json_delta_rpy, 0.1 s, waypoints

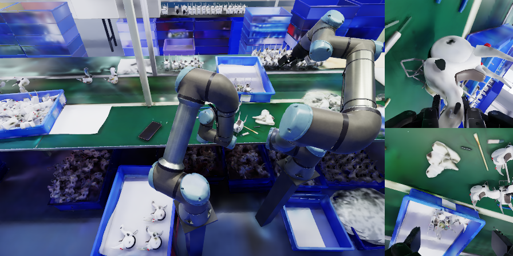R 374 -364 425, 48 1 -88, 1 100 1, 87. L 508 -127 107, 51 -75 -42, 64 1 77, 28. Camera -342 450 927, 66 -26 -71, -37 -93 0

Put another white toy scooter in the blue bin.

{"left": {"position": {"x": 0.2, "y": -0.1, "z": 10.2}, "rotation": {"roll": -0.4, "pitch": -0.3, "yaw": -0.7}, "grip": 0.00}}
